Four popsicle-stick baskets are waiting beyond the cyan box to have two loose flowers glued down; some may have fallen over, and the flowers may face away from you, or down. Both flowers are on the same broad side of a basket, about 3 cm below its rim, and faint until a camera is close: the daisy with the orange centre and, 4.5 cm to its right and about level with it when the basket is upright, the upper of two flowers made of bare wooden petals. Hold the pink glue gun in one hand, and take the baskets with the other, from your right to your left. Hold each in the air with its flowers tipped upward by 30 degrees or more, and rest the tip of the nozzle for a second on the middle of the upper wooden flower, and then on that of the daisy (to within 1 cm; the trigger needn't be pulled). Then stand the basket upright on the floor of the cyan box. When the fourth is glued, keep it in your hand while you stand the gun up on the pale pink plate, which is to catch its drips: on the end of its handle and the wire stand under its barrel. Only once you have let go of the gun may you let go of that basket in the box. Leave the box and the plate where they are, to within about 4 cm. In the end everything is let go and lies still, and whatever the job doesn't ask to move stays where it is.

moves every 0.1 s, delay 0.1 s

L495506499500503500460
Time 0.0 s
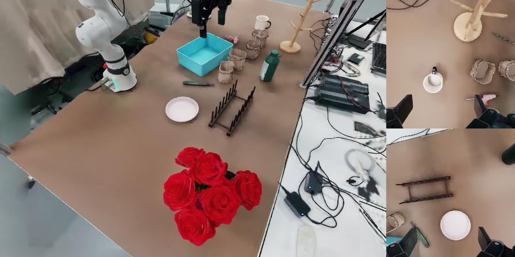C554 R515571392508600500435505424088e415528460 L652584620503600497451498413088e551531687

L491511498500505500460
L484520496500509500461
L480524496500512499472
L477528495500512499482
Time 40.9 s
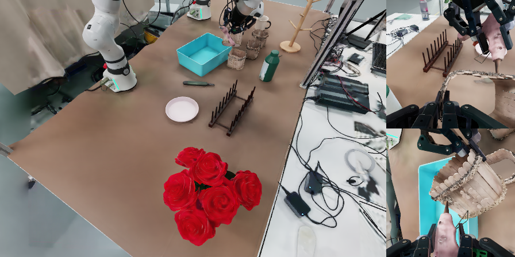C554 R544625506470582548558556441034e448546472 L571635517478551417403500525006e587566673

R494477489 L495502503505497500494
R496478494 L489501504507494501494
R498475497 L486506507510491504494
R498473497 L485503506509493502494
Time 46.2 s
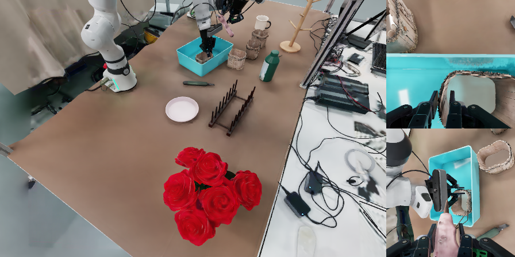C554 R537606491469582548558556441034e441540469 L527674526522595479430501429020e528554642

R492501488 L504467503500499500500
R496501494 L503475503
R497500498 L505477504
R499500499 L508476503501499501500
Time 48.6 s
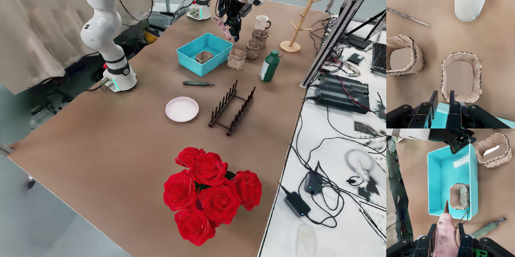C554 R534606486469582548558556441034e439539468 L569654534527595484447501415020e538544653

L504506500
L504506500
L504506500
L504506500499499500500
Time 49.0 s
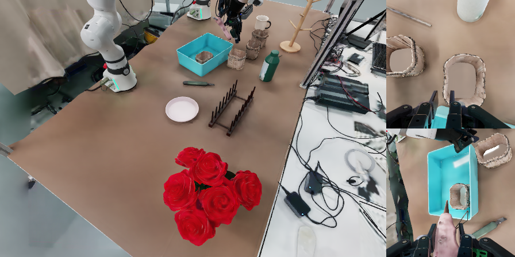C554 R534606486469582548558556441034e439539468 L571657534527595485448501414020e538545652

L503505500
L501502500
hold
hold
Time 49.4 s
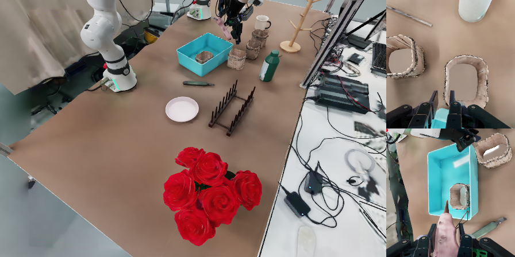C554 R534606486469582548558556441034e439539468 L572658534527595484449500414020e539546651

hold
L502507498500500500516
L504513497500501500516
L507523494500501500513
L508525494
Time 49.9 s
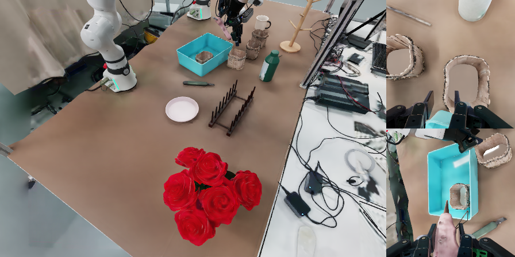C554 R534606486469582548558556441034e439539468 L573662534527595484449500414034e539548650

L506518495
L504513496
L503511498
L503514498
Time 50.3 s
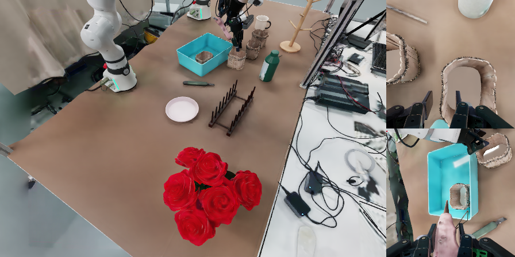C554 R534606486469582548558556441034e439539468 L575669532527595484448500414036e541552646

L503513497500501500500
L503508497
L503506498
L502505499
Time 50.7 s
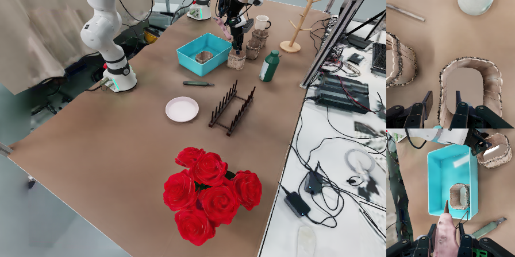C554 R534606486469582548558556441034e439539468 L576674532527595484448501415036e542555644

L502506498
L502506498
L502506498
L501504499
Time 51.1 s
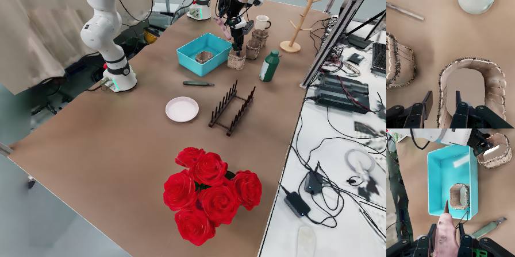C554 R534606486469582548558556441034e439539468 L577676531527595484448501415036e542556643

hold
hold
hold
L501500500500500500464
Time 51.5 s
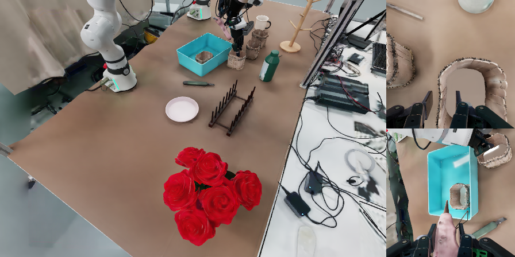C554 R534606486469582548558556441034e439539468 L577677531527595484448500415036e543556643

L500500500500500500464
L500500500500500500467
L500500500500500500477
L500500500500500500488
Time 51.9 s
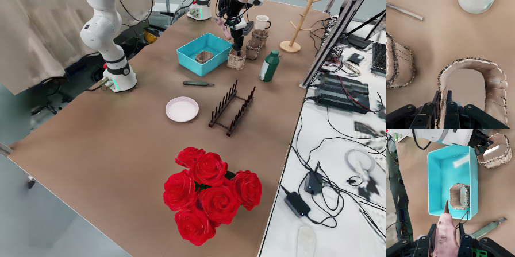C554 R534606486469582548558556441034e439539468 L577677531527595484448500415008e542556643

hold
L500492500
L500484500
L499471501
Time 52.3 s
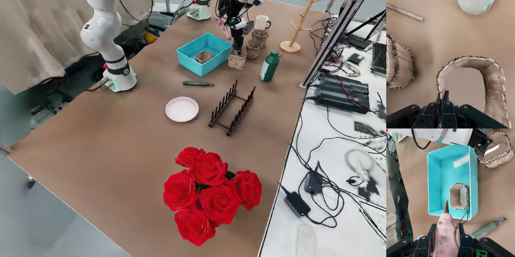C554 R534606486469582548558556441034e439539468 L577675531527595484448500415004e542556644

L498465501
L499467502
L498469502498499501496
L496468501496499502496
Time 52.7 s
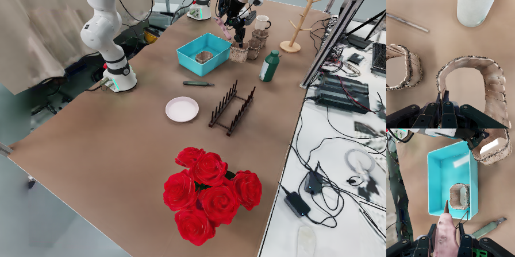C554 R534606486469582548558556441034e439539468 L577661531528595483448500415004e541550648

L496474501497499501496
L493481501494497502496
L489489499489495504496
L485491500484494505496
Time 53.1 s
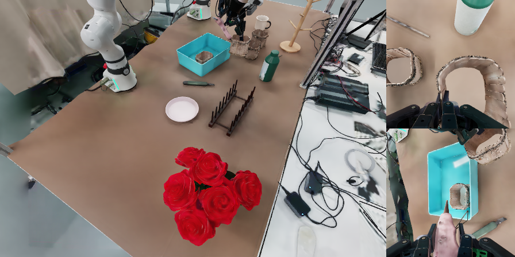C554 R534606486469582548558556441034e439539468 L575651530526594476452492413004e539544653

L487490502483492505496
R504504501 L485492501483493506496
R509508503 L485493499483493506496
R517515505499500500490 L487493500485494506496
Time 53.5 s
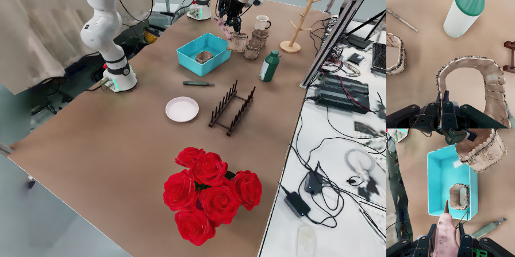C554 R535607486470582548558556441034e440539468 L569647529522587456463466413004e538539659

R522519507 L489494501487495505496
R523519508498500500490 L490494500489496505496
R520516508 L491495500490496505496
R514510505498501500490 L494496500493497504496
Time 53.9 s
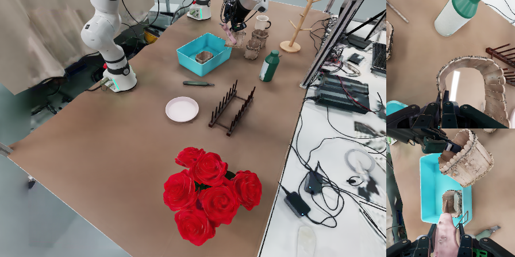C554 R543615489470583547558555440034e447545468 L564645529519580442473448419004e536538661

R511508505 L495497500495498502496
R509508504 L496496500495499502496
R509508505 L495497500495499502496
R506505503 L499499502497499501496
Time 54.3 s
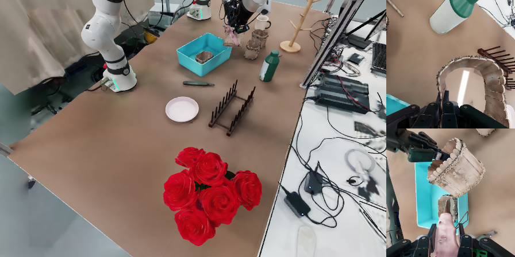C554 R547619491470584546558554439034e450549468 L562644529517575436478440423004e534538661

R505503503 L499498501498499501496
R504503504 L497498499498499502496
R505505505 L498498500498499502496
R505506504 L498498500497499502496
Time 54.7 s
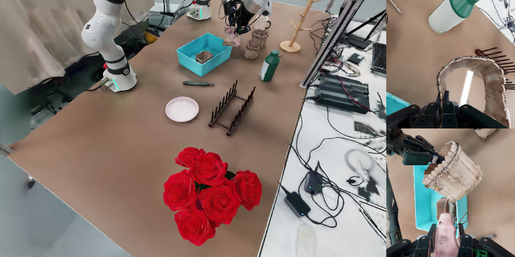C554 R549620493470584546558554439034e452551468 L561643529517574434480437425004e533538661

R505504504 L497498500497499501496
R503503503 L498499500
R502501502
hold
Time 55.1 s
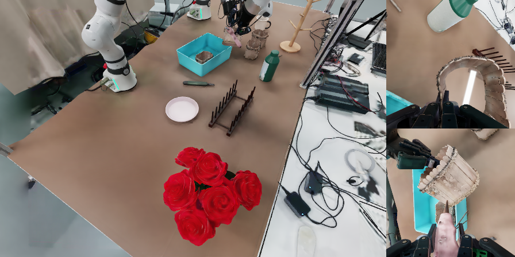C554 R550622494470584546558554439034e454552469 L560643529516572432482435426004e532538660

hold
hold
hold
R504504505
R508507510
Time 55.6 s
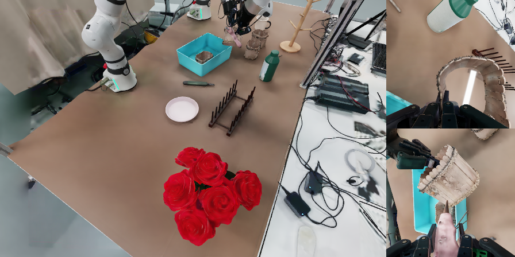C554 R551622495470584546558554439034e454552469 L560643529517572432482435426004e532538660

R507506509
R506504507
R504502505
R505504508
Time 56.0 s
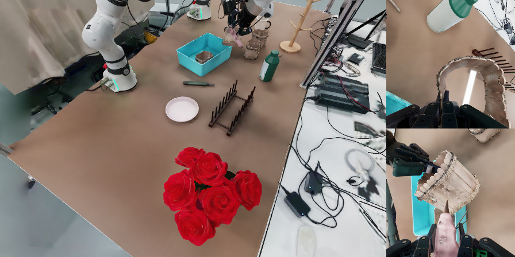C554 R553624498470584546558554439034e456555470 L560643529516572432482435426004e532538660

R505506508
R505504506
R503502504
R503502504
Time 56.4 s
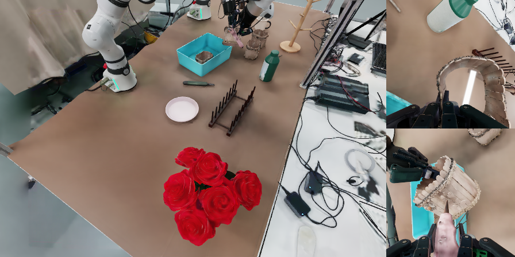C554 R555626501470584546558554439034e458557471 L560643529516572432482435426004e532538660

R503503505
R503503505
R501502503
hold
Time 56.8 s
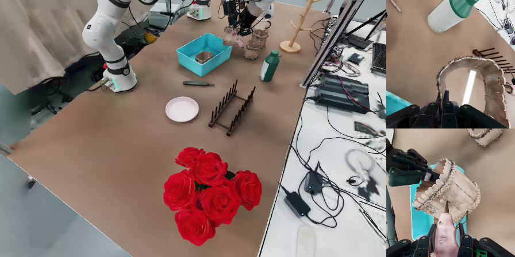C554 R556627502470584546558554439034e458558471 L561643529517572433482435426004e532538660

hold
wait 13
R498497497
R495494493
R485493495
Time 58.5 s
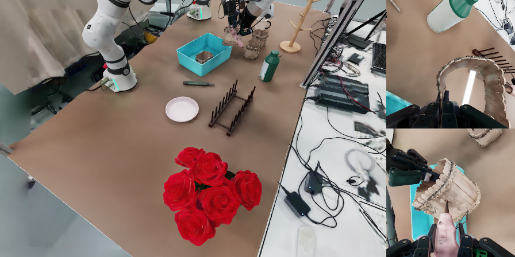C554 R555626502470584546558554439034e457557471 L560643528516572432482435427004e532538660

R478495498 L501502502
R479496502 L501503503
R489498500 L501502502
R493500501
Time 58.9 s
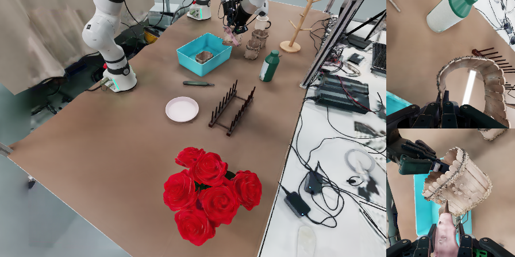C554 R548624502470584545558554439034e451549471 L560643529516572432482435426004e532538660

R493501503
R491500504
R493499503
R495500501
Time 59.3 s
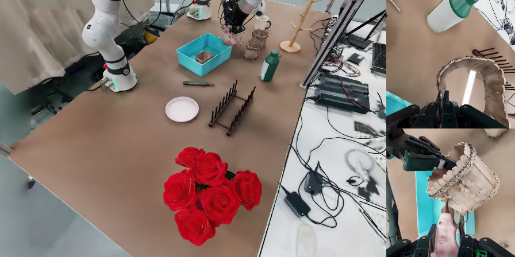C554 R545625504470584546558554439034e449547472 L560643529516572432482435426004e532538660

R499501502
R501502503
R502502504
R502502501
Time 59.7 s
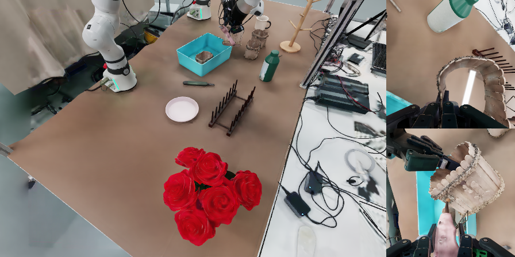C554 R544625506470584546558554439034e448546472 L561643529516572432482435426004e532538660

R502500499
R501499498 L499498499
R501499498 L499499499
R501499498
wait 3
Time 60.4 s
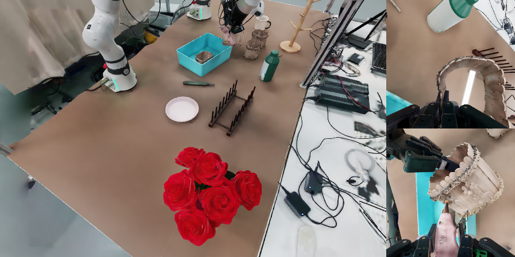C554 R545626506470584546558554439034e448546472 L560643529516572432482435426004e532538660

hold
hold
R500500501
R500501501
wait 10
R499497497
R497495493
R495492489 L498499501502498502496
R493491486 L495501505505496503496
R493492487 L490499509509493504496
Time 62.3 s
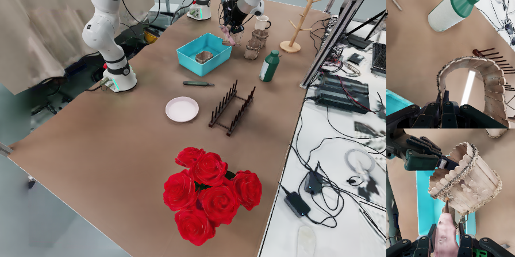C554 R544624503470584546558554439034e448545472 L560643529517573434485436425004e531537661

R494494489 L487498512511490505496
R496497494 L484498513513488506496
R498498496 L485498513513488506496
R498498497 L486499513513488505496
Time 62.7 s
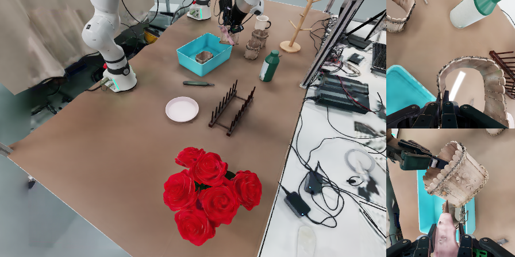C554 R543623501470584546558554439034e446544471 L554642533519584449502448415004e528534666

R498498497 L485498512513487504496
R498498497 L485498512513486503496
R498498497 L485498512513487503496
R499499498 L487499513512487502496
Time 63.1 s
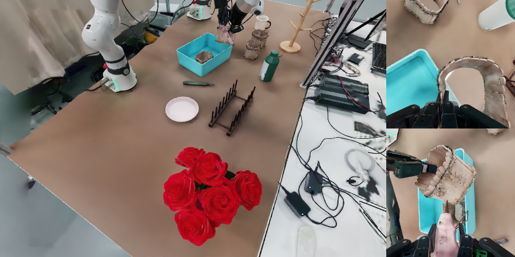C554 R543622501470584546558554439034e446544471 L547640538522593469522465409004e525533666

L487499512512486502496
L485498512513486501496
L485498512513486501496
L486499511512486500496
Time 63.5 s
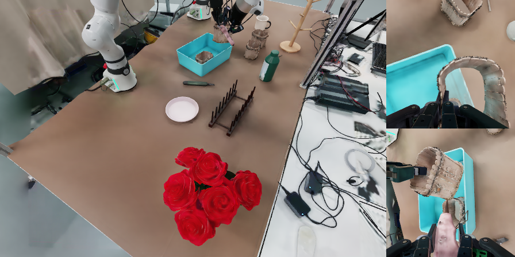C554 R542622500470584546558554439034e446544471 L540639544524597491542481411004e523536663

L486499511512487500496
L489509509513487499496
L492520507513487499496
L498533503509491499496
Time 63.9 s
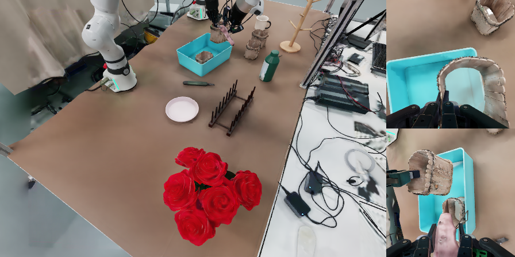C554 R542622500470584546558554439034e446544471 L535641548524596512559496419004e520541655

L501535500505495499496
L502531502503496499496
L501531501
L501533500
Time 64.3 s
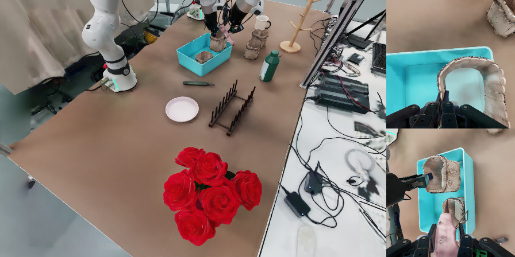C554 R542622500470584546558554439034e446544471 L534655548524595521565501424004e519549647

L501531501
L502519502
L502514501
L502513502
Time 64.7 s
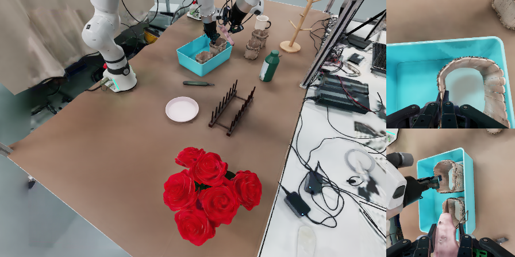C554 R542622500470584546558554439034e446544471 L534666548524595521565501424004e519553643

L502517502
L502514502
L502509501
L502507502
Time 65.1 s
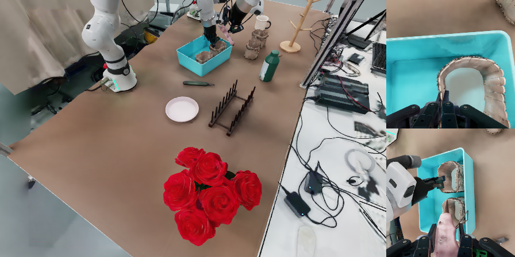C554 R542622500470584546558554439034e446544471 L534672548524595521565501424004e519554642

L502508502
L502508502
L502508501
L502508501
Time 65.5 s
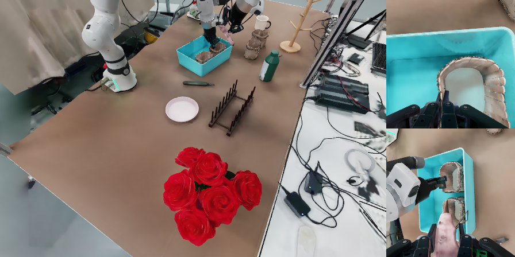C554 R542622500470584546558554439034e446544471 L534674548524595521565501424004e519555641

L502505501
L502501501
L502501502
L502501502
L502501502
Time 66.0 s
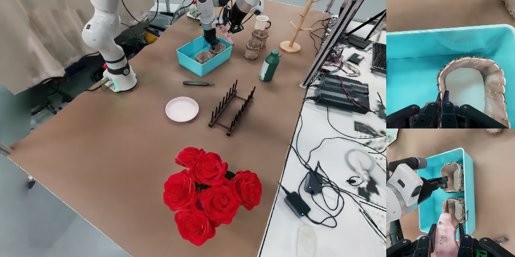C554 R542622500470584546558554439034e446544471 L534676548524595521565501424004e519556640

hold
hold
hold
L500500501500500500516
L500500501500500500516
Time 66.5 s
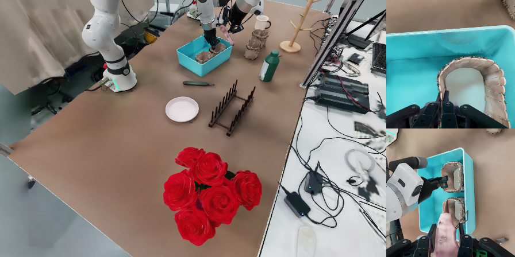C554 R542622500470584546558554439034e446544471 L534676548524595522565501424004e519556640

L500500500500500500515
L499499499499500500505
hold
hold
